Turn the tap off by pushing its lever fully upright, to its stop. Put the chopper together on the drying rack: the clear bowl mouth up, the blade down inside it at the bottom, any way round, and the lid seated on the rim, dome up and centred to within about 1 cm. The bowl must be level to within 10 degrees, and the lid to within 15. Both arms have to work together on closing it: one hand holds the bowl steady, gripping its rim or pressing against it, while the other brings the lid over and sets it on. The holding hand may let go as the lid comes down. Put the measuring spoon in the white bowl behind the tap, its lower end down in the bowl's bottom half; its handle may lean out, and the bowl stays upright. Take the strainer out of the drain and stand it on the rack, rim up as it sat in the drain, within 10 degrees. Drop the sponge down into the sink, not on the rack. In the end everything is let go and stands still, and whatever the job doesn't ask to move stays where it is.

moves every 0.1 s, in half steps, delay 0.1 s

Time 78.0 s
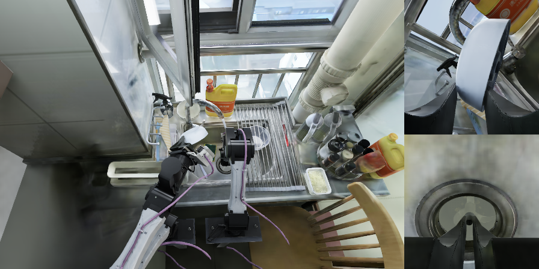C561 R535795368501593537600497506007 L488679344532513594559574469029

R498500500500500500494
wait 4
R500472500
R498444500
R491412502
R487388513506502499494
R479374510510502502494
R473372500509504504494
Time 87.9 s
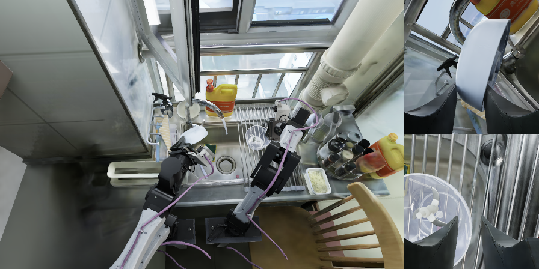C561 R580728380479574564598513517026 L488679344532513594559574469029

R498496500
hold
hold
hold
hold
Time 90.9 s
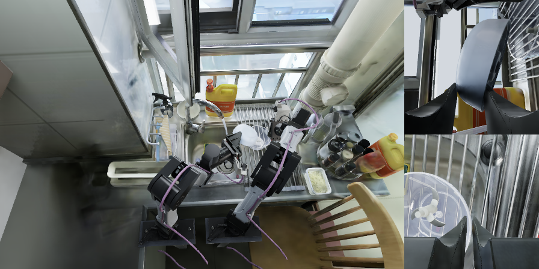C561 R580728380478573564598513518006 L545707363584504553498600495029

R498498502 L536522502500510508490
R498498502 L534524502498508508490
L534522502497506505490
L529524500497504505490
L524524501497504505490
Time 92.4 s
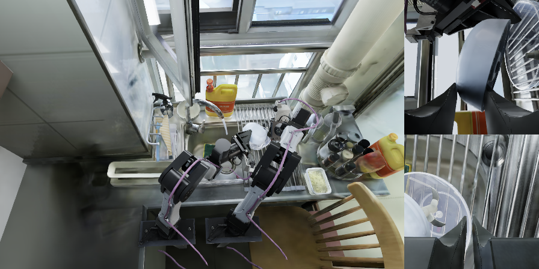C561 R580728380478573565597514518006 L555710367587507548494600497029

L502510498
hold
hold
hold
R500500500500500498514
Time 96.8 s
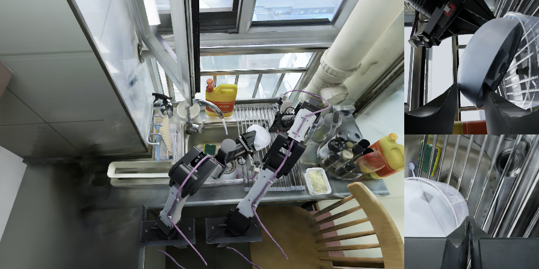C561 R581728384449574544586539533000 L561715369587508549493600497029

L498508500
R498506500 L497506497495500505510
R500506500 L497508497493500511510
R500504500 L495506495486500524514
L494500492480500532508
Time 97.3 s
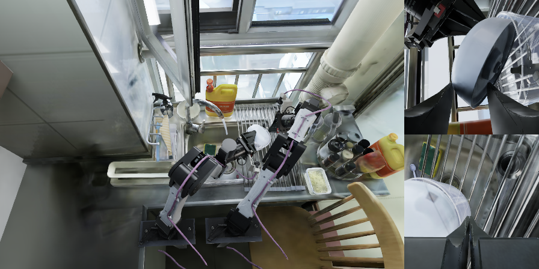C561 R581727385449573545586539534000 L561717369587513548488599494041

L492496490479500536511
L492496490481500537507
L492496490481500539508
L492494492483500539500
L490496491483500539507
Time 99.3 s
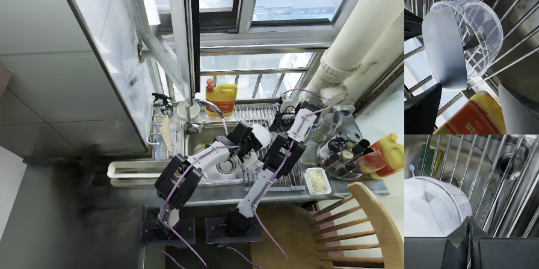C561 R581726385449573546586538535000 L554719365561571536437570467065

R498504498 L455506471
R498504498 L466502478501504494500
R498504498 L483512486502504492500
R498504498 L488520489499504494500
R498504498 L492510490499504496500
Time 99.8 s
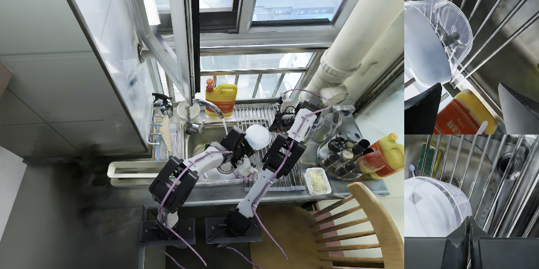C561 R581726385449573546586538535000 L547725361559573535436568465065

R498504498 L497512493
R498504498 L503514497
R498504498 L508516500
R498504498 L510518500494502499500
R498504498 L514510503
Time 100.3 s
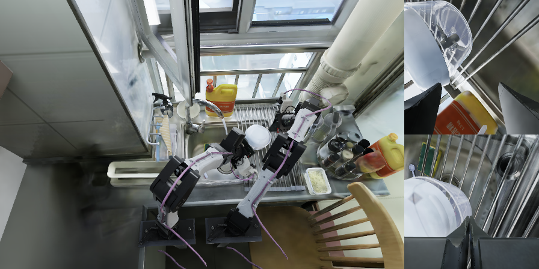C561 R581726385449573546586538535000 L547727361559573535436568466065

R498504498 L519496508
R498504500 L522486513501502494500
L524486512501502494500
L521488509
L518490504
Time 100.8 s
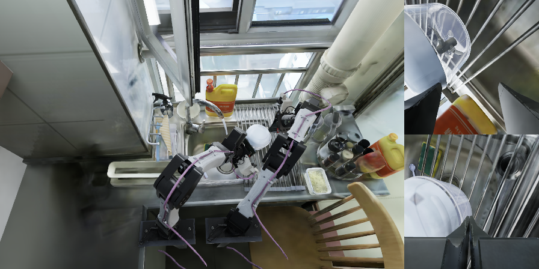C561 R581726385449573545586538535000 L549729363558574534435568465065

L514488501
L514488501
L514488501
L514488501
L513488499
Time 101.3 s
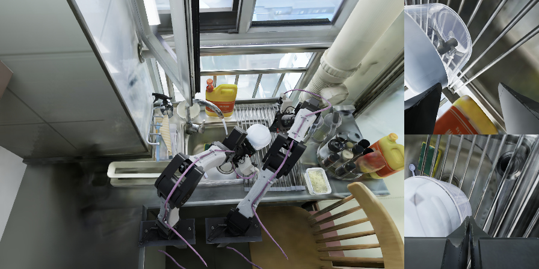C561 R581727385449573545586538535000 L549729363558574534435568465065

L509490498
L503496497
L503498497
L503498497
L502498498
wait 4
R507492504 L488496491
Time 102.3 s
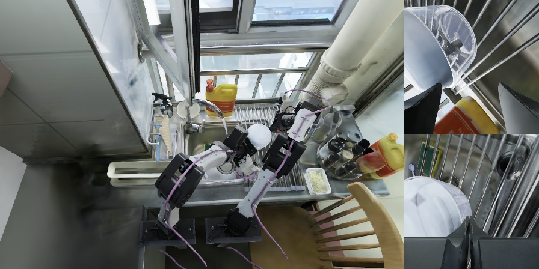C561 R581727385449573545586538535000 L551728363560573534436569465065

R515486507 L474494486
R526462510502506492500 L450474474498496498500
R535440510504514484500 L430456464499494496500
R534414504507518479500 L419452469497480485500
R528398494505522477500 L415464477493470476500
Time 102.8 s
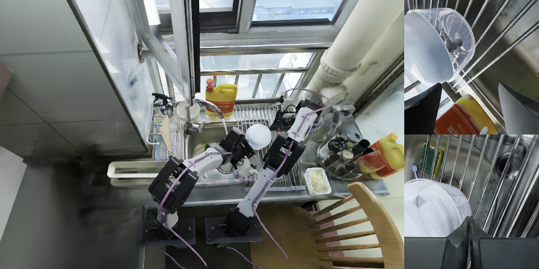C561 R582725386450574545586540531000 L547723359563570533439571466065

R502384484507516477514 L419490479485464474496
R477378476510510482506 L423504476481464477500
R463396473509504488500 L433506481482466481500
R453418473508500492500 L437504481484468482500
R448432468505500495505 L438502486486468480500
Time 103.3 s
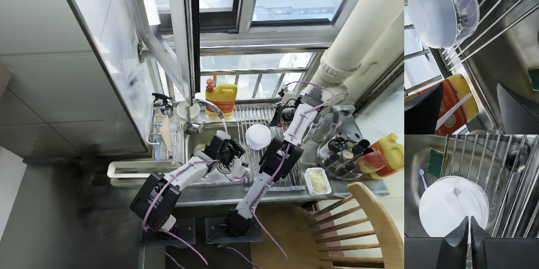C561 R577711382456576548590535526002 L536717355569560541459578453062

R440432466507498495505 L434504483486468480500
R460436479510498492500 L445508488487474487500
R458440478514498493500 L444506485487472485495
R447452474513498495500 L438504484486468480495
R443458471513498497500 L436506483486468480500
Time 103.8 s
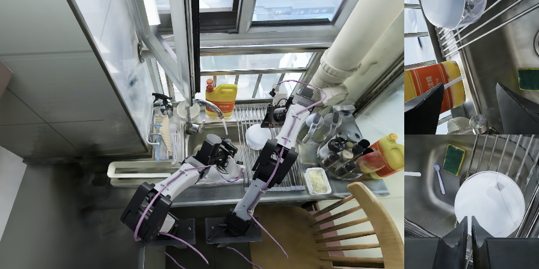C561 R565706377454576546588537529004 L530715353570553547477580445059

R439468472515498495505 L434504485484466478500
R439484470517498496505 L430506482483464478500
R447490470513498497500 L437510481484468480500
R453504471513500495500 L440508484486468480495
R458518476516502493500 L440512484484468480495
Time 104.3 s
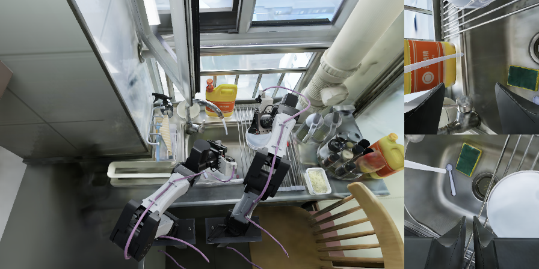C561 R552708371452573548587535534008 L521711351570545556499579438057

R453530471514502493500 L436512483484466480500
R455536471514502493500 L436508485484466478500
R461540473512502492500 L435510487484466478500
R465542472512504492500 L435512487484466480500
R480524481510506492500 L449518488487472485500
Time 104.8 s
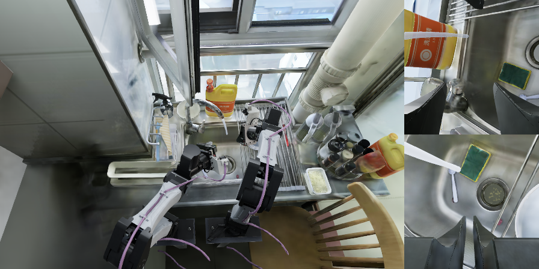C561 R540720366451570552587532539008 L513708348567538564521573435054

R480524481510506490500 L450520487487472485495
R478530487515506489500 L444522485485470484495
R471542481513504489500 L437518488484466482500
R483530484508506492500 L447520490485470486500
R484530488508506492505 L445524490485470486500
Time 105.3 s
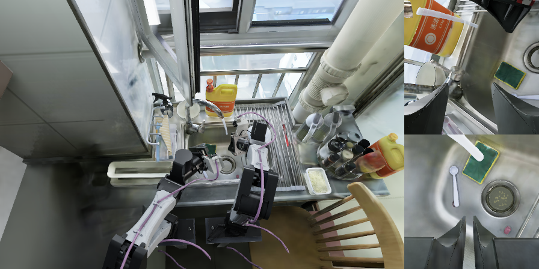C561 R531732361452568555587528541008 L507705346564532570538567436049

R481532494515506489505 L441526489483468486500
R472544488513506489500 L435524487484464482500
R484530488508508492500 L447524490487470487500
R486532497506508491500 L445526490485468486495
R482540506509508490500 L441528491483466486495
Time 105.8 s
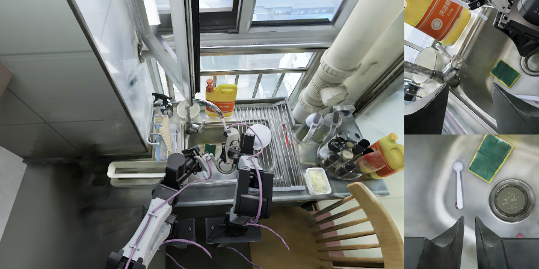C561 R524742357453566558587524544012 L501703344559528575552558437048

R471560500503506488500 L435524489484464482500
R485552493496508489500 L444526493485468486500
R489550502496510489500 L446526492485470484500
R486550515501510486500 L443528489483468484500
R475564513499506485500 L437522488484464480500
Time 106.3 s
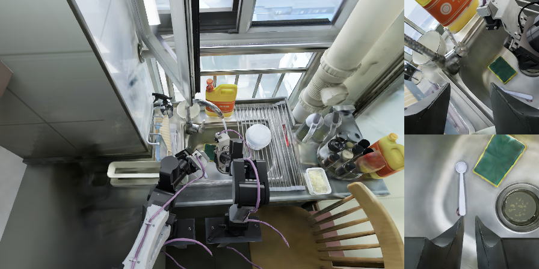C561 R516753357454567559586520546013 L494701342552526581566548442045

R488550506497508487500 L451524491485472484500
R491548514497510487506 L453522491485472484494
R486548527499508485506 L453514489484472482494
R477558530497506485500 L451504491486470480500
R484536542503508486500 L458494495492474482500
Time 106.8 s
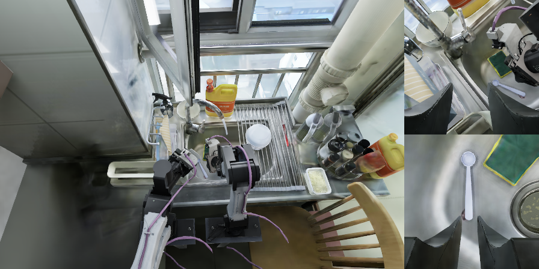C561 R508767354456573552586518547018 L486701339543527586579536450040

R488522551507508489500 L466476498494478482495
R490516553509508490500 L469466499495480485495
R491516549509508490500 L471462500495482487500
R492512545510508490500 L473468500496484489500
R496508544510508492500 L475478501496484491500
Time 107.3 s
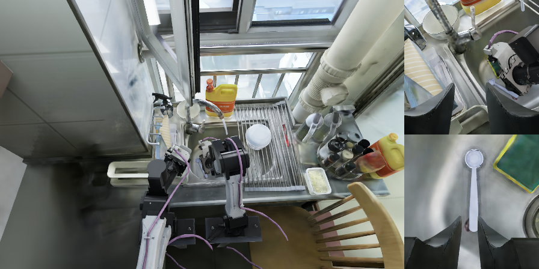C561 R503776355459578548586516548018 L482695339538526589586525456035

R498504545510508492500 L477488501494486492500
R500500545510506494500 L479492501494486492500
R498498545512506494500 L477492503495486495500
R499498543512506494500 L477490503495486495500
R497500540510506494500 L477490503495486495500
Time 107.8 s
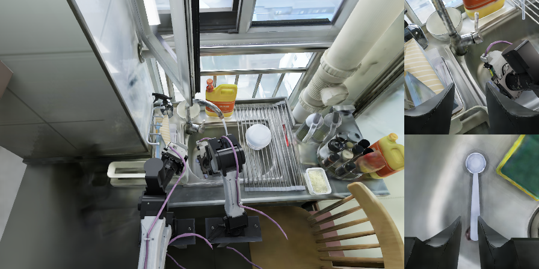C561 R501780356461579547587515547018 L481692338537525590589520458035

R499496541510506494500 L479494501495488497500
R503490542512506494500 L481500502497490497500
R506488538512506494500 L481504502496490499500
R508488537511506496500 L483506502496490499500
R506488536511506496500 L483506502498490502500
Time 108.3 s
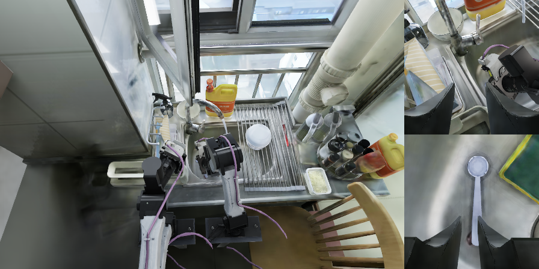C561 R500782357461579547587514548018 L480690338536525590590517459035

R506488536511506496500 L483506502498490502500
R507488532509506496500 L483506502498490502500
R506492520507504497500 L485504503498490502500
R506494512 L489502502500492502500
R503496505 L491500502
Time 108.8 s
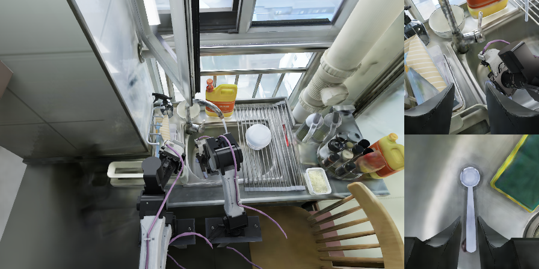C561 R500781361464578551588511546018 L479691338534526590591517461035

R502496502
hold
hold
hold
hold
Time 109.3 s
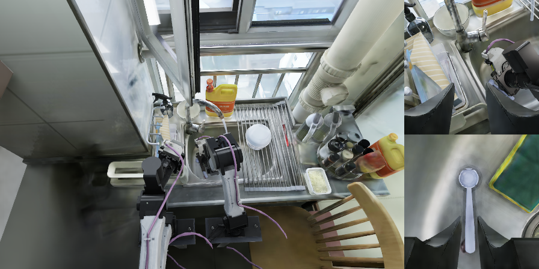C561 R500781361464578551588510546018 L478691339532526591591517463035

hold
R495510505500502502505
R491522510500502502505
R491532510
R496536501494502499500
R494532499494502499500
R491526504
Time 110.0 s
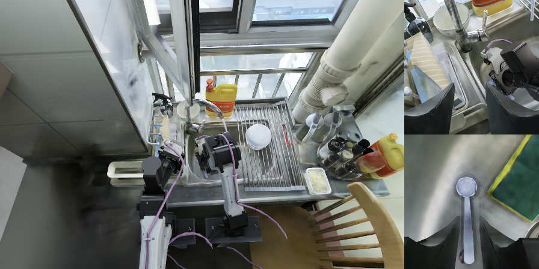C561 R499783364464577552589511545023 L478691339532526591591517463035

R491526504
R489526502
R490526500
R492522498
R495518497
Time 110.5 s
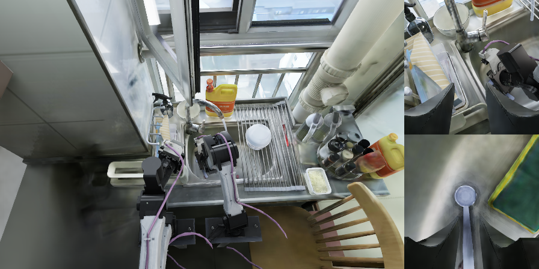C561 R498786366464577552589511545023 L478691339532526591591517463035

R495514495
R495514493
R496514491
R496514491
R497510493
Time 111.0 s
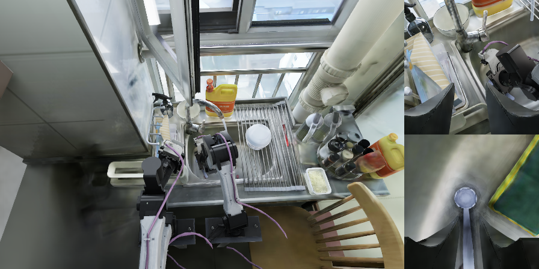C561 R498787366464577552589511545023 L478691339532526591591517463035

R498506498
hold
hold
hold
R500500498500500500483
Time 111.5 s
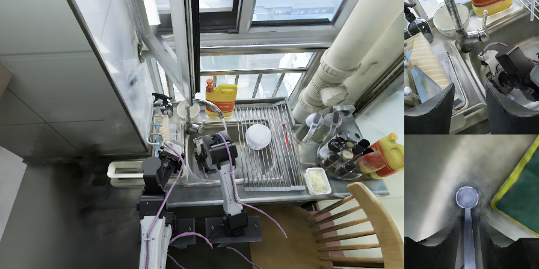C561 R497788365464578551589511545023 L478691339532526591591517463035

R500500498500500500483
R500500498500500500492
hold
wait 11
R512476484 L509500496498500491500
R523452470498502502500 L518500494497498485500
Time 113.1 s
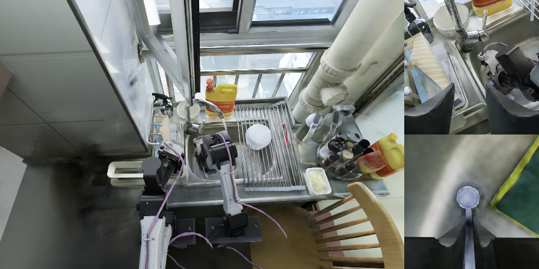C561 R497788365464578551589511545008 L478690339532526591591517463035

R519452478 L515500495497498487500
R515426499508508512500 L516504493495498485500
R516414500508514520500 L516506493496496483500
R515416495505514524500 L516508493496496483500
R511410498504516530500 L518512494494496482500
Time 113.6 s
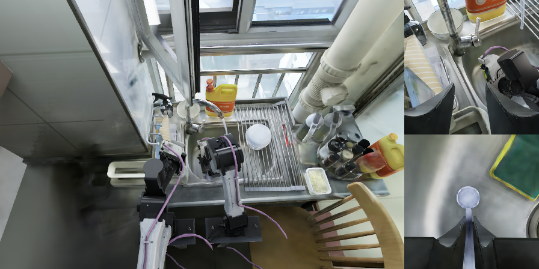C561 R502779358464578552590515540008 L481688337534523591592510463035

R510410490499518533500 L515520495492494482500
R509414490499518533500 L515522495491496484500
R505406495500518535500 L515522495492494482500
R504404493498520536500 L516522493490494481500
R504408493498518534500 L516522493491494484500
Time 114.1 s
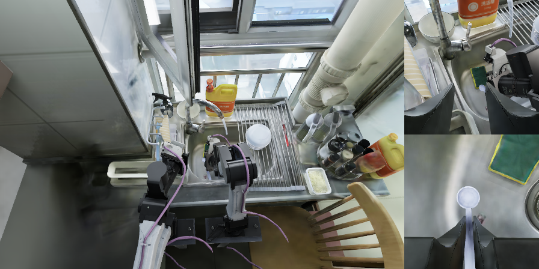C561 R505766356459572556591528529008 L485687336535520592593502464035

R502404500500518537500 L513522495491494484500
R502404498498518536500 L513522495492494482500
R502406500496518534500 L511522496492494482500
R500402502496518536500 L513520495492494482500
R499398506496520536500 L515520495489494483500
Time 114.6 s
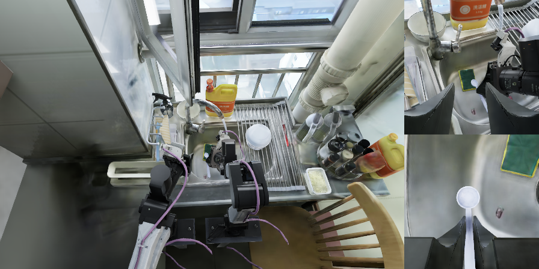C561 R507748354454566560586548513008 L489687335536517592593490465035

R498394516500518535500 L515520495491494484500
R498382526504518536500 L513520497491492484500
R500378529504520536500 L513520497491492484500
R501380525502520535500 L511522496491492484500
R501378523502520535500 L511522496491492484500
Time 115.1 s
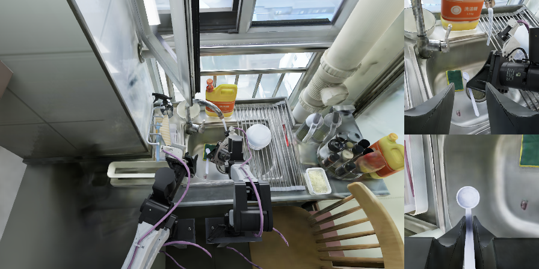C561 R508733354451560563576565498008 L493687333537515592592480466035

R503376521502520535500 L511520496491494484500
R504380519503518533500 L511520496491494484500
R504378519502518535500 L513520497493494484500
R505380515502518535500 L513522495493494484500
R503386513503518533500 L511522496491492486500
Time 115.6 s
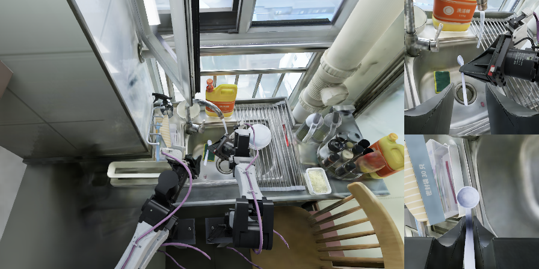C561 R509716356449553568561578485008 L496687332537513592590470468035

R502408511505512524500 L504522499492492490500
R502418509503510521500 L504520501494494490500
R505424507502508519500 L504522501494494492500
R506422508504508517500 L507522497493496494500
R505424507509508514500 L504522499493496494500
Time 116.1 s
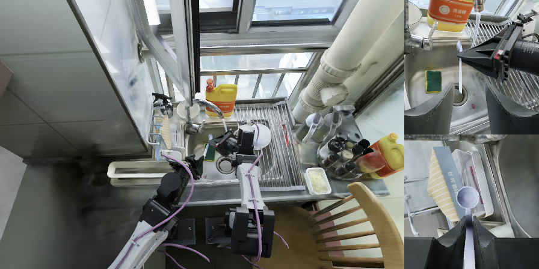C561 R510706357448549570548584476008 L498687331536511592588463470035

R503430505509506512500 L502522500495496497500
R503436505508504510500 L502522500495496497500
R505440505508504510500 L504522499
R505440505508504508500 L504522499
R505440503508504508500 L504522499494498499500
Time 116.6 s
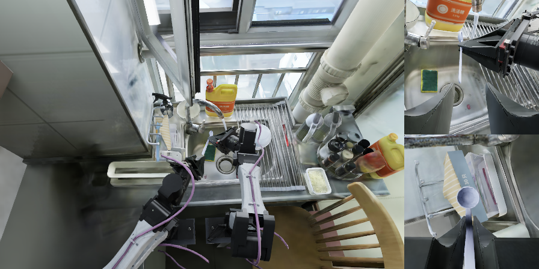C561 R510700358449547572541587473008 L499687331536511593587460471035

R505442503508502508500 L502522500
R503448503509502504500 L502522500
R504456501510500502500 L502522500
R502458500510500502500 L502522500
R502458500512500501500 L502518500
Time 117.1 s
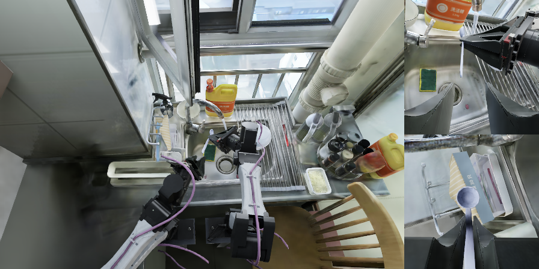C561 R510698358449546573538588471008 L499688331535511593587458472035

R502458500512498501500 L500512500
R504464501510498500500 L500506500
R502480500
R500496498
hold
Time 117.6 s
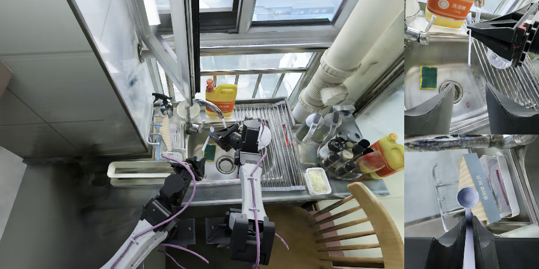C561 R511693359448542575537590475008 L499689331535513593587458473035

hold
hold
L505502515500500500483
L508504528500500500483
L511508533498502502490
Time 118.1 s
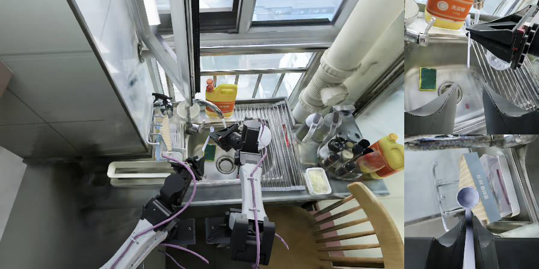C561 R511693359448542574537590475008 L500688332534511593587458473024

L510512529
L512508521
L511502517500506500500
L509502514
L509502516
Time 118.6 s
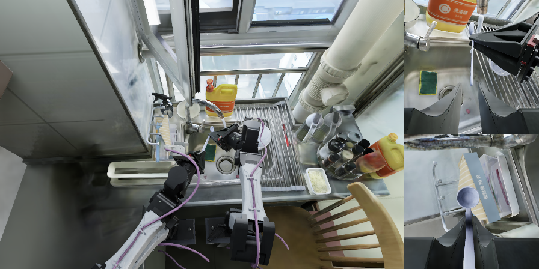C561 R511693359448542574538590476008 L501690337533513593587458475019

L509504516
L508504512
L505500505
L503498503
L502496502
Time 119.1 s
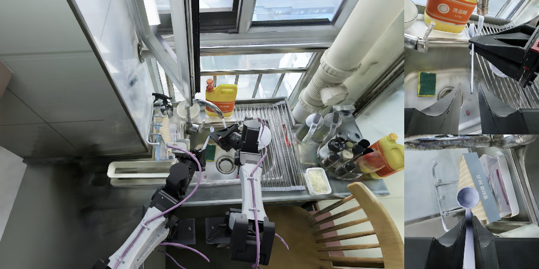C561 R511693359448542574538590476008 L502691340534513593587458474019

L502496502
L502496502
L502496500
L502496500
L500496500
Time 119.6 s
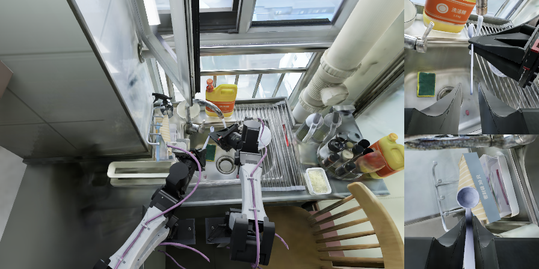C561 R511693359448542574538590476008 L502691340535513593586457473019

L500496500
hold
hold
hold
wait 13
L500496500502500500481
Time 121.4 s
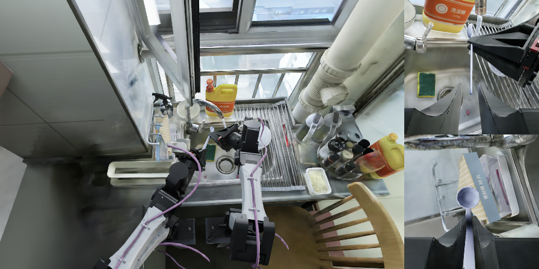C561 R511693359448542574538590476008 L502691340535513593587458473019

L500496500502500500481
L500498502502500500494
hold
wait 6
R500502500500500500504
hold
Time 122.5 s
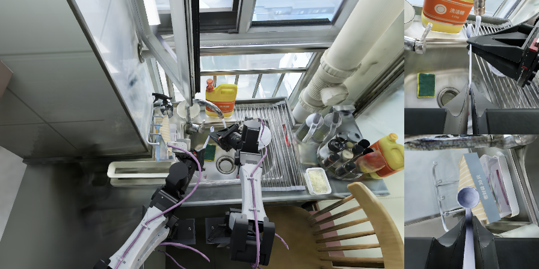C561 R511693359448542575538590476008 L503690340536513592587458472002

hold
hold
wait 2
R500502500498500500508
R500502500498500500508
R500502500500500500505 L498504498
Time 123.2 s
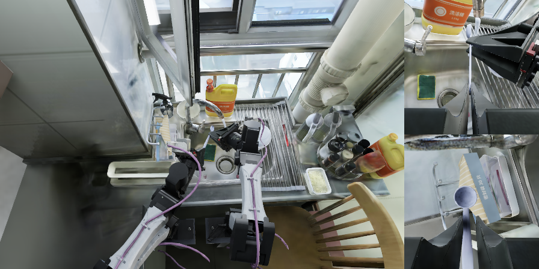C561 R511693358448542575538590476017 L503690340536511593587459472002

L500506498
L500506498
L498506498
R503496495500500500506 L498504498
R509490488500500500506 L500506500
R518490475500498498500 L490504508496502516499
R524486465503496495500 L482500516497506532499
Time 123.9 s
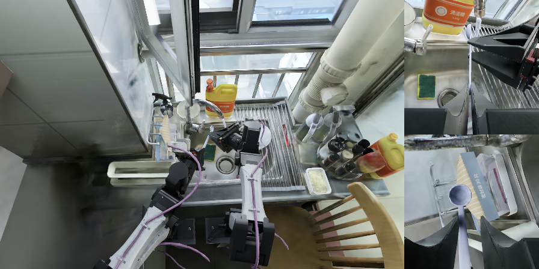C561 R512694357449544574537589473025 L502691340535513593587459473002

R519514469503488486500 L476486523500510545499
R511542480503482476500 L482464527505516550499
R505570487500478471500 L484460525507520551499
R504588491495478468500 L486464526507520551499
R505574495496484474500 L492468519510518539499
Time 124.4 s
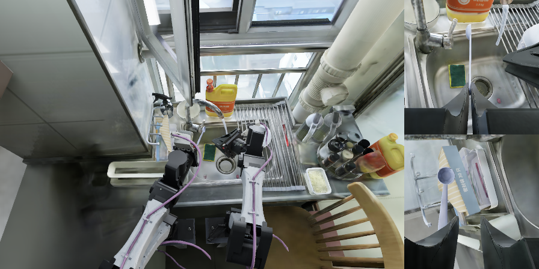C561 R515701352449550570548584474025 L496693344530529591595483474002

R505574495496484472500 L489468520510518539499
R505578495496482470500 L485474521505516542499
R502568498498484473500 L487466522508516537499
R506570499496484470505 L484464523508516537499
R506576499497484469505 L480468526507516541499
